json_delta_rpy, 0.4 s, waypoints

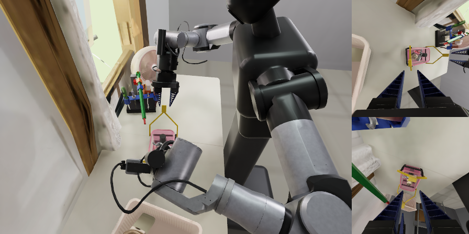R 343 -46 206, 5 38 -92, -94 -29 -17, 46. L 309 276 221, 31 -52 -80, 7 -83 56, 37. Camera 215 637 828, 8 -70 -71, -99 -12 1

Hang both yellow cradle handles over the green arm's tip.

{"right": {"position": {"x": 11.3, "y": -40.8, "z": 19.8}, "rotation": {"roll": -1.0, "pitch": 10.1, "yaw": -12.1}, "grip": 0.45}, "left": {"position": {"x": -0.1, "y": 0.3, "z": -0.1}, "rotation": {"roll": 0.0, "pitch": 0.1, "yaw": 0.0}, "grip": 0.37}}
